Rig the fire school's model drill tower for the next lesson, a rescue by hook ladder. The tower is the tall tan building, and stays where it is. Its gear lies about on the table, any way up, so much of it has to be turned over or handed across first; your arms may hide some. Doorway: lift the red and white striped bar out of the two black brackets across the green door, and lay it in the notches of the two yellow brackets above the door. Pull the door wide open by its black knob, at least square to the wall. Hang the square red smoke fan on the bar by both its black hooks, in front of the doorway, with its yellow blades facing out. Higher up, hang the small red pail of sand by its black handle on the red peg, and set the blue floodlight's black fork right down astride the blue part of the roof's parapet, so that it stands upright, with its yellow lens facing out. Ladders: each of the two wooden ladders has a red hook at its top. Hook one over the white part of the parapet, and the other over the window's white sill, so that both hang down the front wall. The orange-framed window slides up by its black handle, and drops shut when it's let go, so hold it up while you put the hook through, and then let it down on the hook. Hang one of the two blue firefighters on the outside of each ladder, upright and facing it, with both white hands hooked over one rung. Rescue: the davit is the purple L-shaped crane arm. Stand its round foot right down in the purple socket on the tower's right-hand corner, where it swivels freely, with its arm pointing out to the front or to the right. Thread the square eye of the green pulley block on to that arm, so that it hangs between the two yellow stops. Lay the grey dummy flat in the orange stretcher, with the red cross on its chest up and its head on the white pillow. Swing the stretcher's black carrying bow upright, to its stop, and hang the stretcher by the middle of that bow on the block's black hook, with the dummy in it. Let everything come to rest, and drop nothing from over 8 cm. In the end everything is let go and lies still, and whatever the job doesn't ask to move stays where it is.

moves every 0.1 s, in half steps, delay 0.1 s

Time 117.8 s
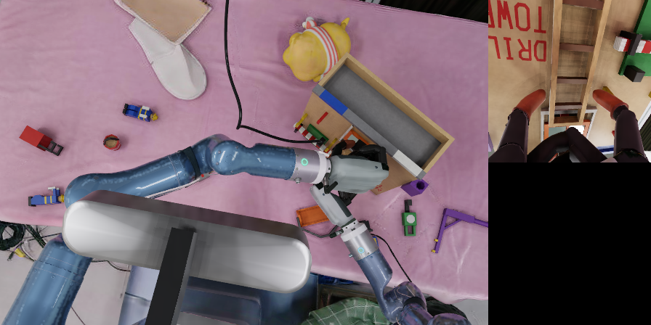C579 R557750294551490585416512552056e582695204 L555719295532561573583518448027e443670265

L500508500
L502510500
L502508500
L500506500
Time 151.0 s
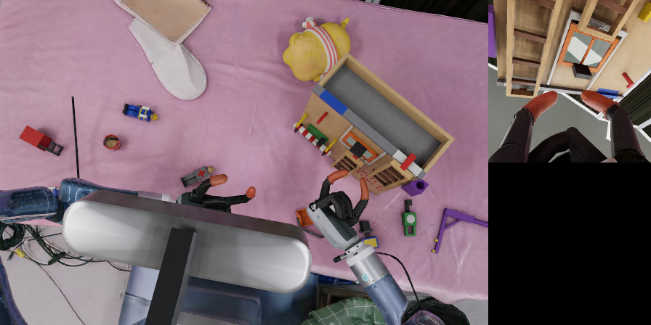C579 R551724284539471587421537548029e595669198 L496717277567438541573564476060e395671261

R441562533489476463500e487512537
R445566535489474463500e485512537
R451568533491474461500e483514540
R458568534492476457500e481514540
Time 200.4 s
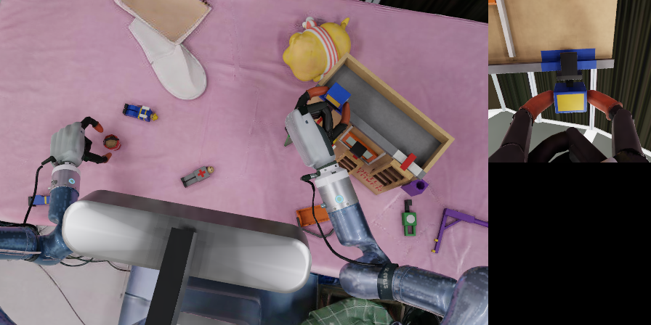C579 R541699315564503576424496564036e580654228 L414768311547586518465500594055e383677251

hold
hold
L502504500
L504510501
L504510501
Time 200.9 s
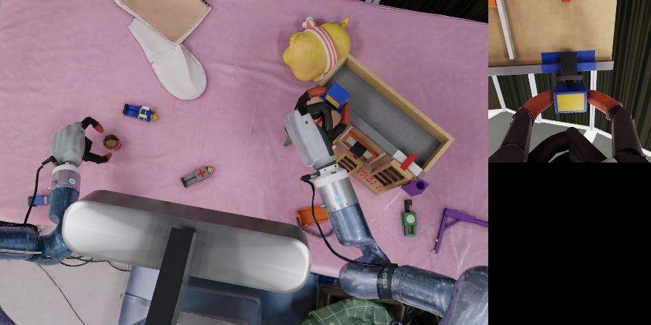C579 R541699315564503576424496564036e580654228 L414769311547586518464500593055e383678251

L506510501502500498500
L507510503
L504512501
L504510501
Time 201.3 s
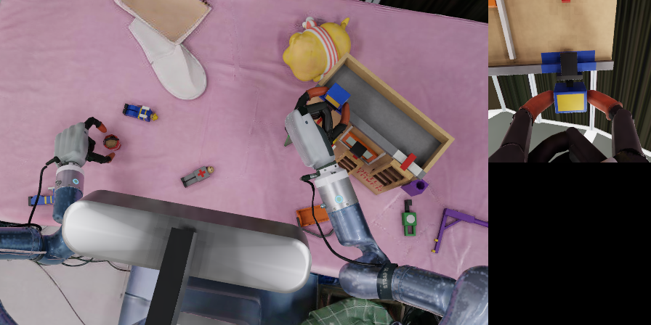C579 R541699315564503576424496564036e580654228 L416771312548586519464499593055e385680250

L508510501
L506510501
L507510503
L507510503
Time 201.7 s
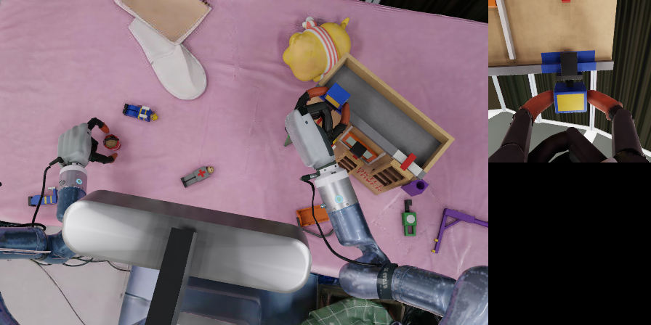C579 R541699315564503576424496564036e580654228 L417773312548586519464499593055e386682250

L506508501
L502504500500498500460
L500500500500498500460
L500498502500500500471
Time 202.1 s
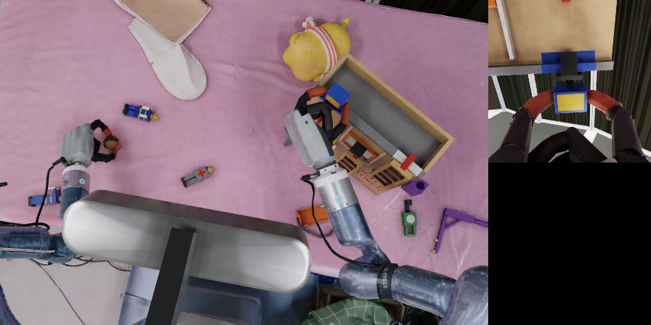C579 R541699315564503576424496564036e580654228 L417774312548586519464500593033e387683250

L500498500500500500470
L500500500500500500470
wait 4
R500500500500498502519 L498480500
R500500500500498502519 L500462500
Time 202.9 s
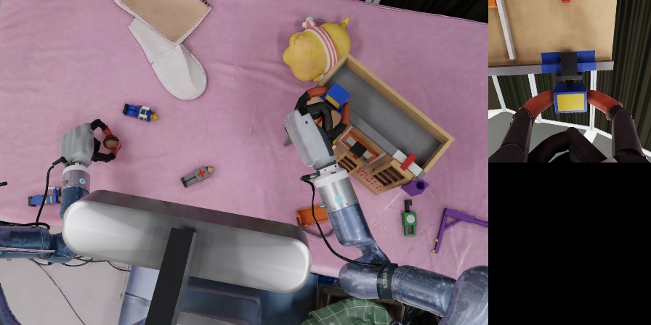C579 R540699315564504577423495564036e580654228 L418774312548586519464500593033e387682251

R492500487500500498515 L512444500500506500490
R482498477500500500505 L526436495498512500490
R482502481 L520456498500508500490
R487498486 L531472494500508500490
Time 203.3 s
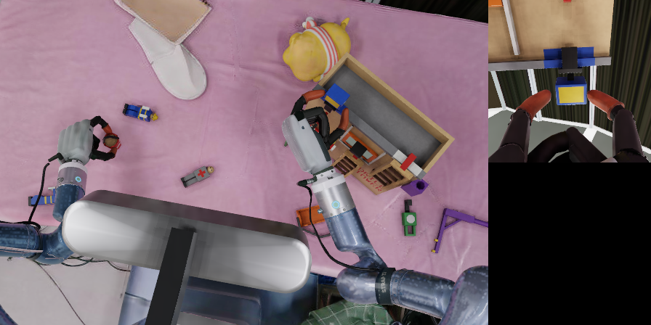C579 R539699312564503577423495564044e580655228 L421764311548586515469501595033e384674253

R487494486 L554476484498514500490
R485490484 L567470486500516500490
R485486484 L565474486500516500490
R485486486 L568480483498514500490
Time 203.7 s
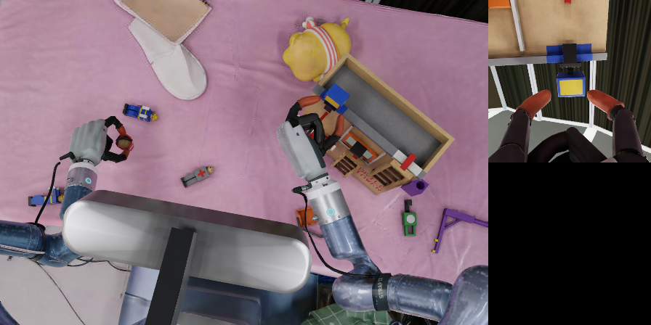C579 R536698309564503577423496564044e580655228 L431759308549587510478501598033e386671256

R485486486 L568482481498514500490
R490490492 L545488488500510498490
R498476500 L543492490500510500490
R503462506 L558492485500512500490
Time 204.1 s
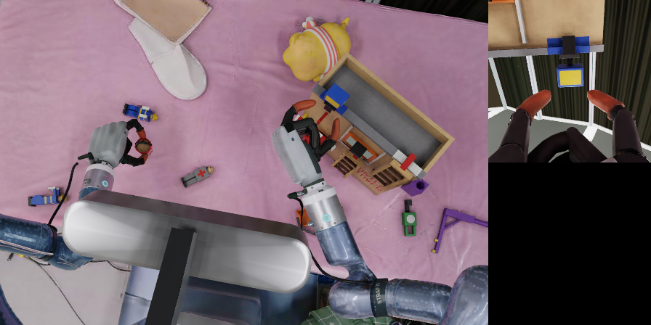C579 R534696307564504577423495564044e579654228 L442756306550587506486502599033e390670258

R503452508 L575490478500516498490
R503470504 L545494488500510500490
R500486502 L545494488500508500490
L558494483500512500490
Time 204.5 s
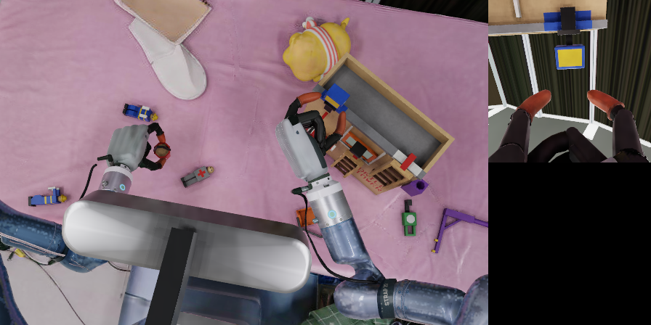C579 R535689308564503577423495564044e580647227 L453754303549587501495502600033e396672261

L575492478500516498490
L545496488500508498490
L545498488500508498490
L558500485500512500490
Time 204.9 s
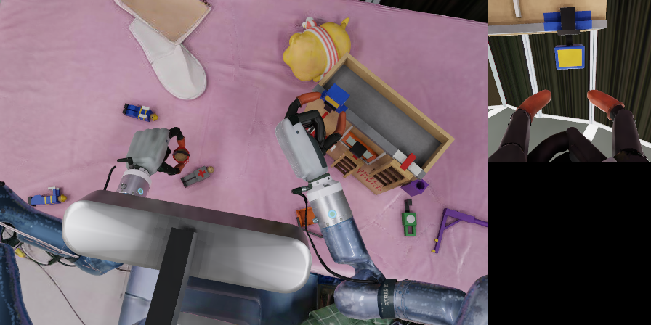C579 R535689308564504577423495564044e580647227 L464754299550587497503502600033e402673263

L574496480500516500490
L545498488500510500490
L545500488500510498490e518514501
L558504485502512500490e529518501
